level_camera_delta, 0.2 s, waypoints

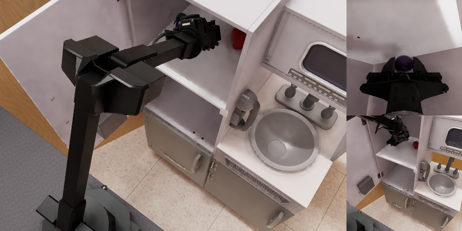R 26 545 507, -19 68 70, -96 3 -29, 32. Camera 827, 0 88 47, 100 0 0

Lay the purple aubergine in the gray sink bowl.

R499499497500500501468
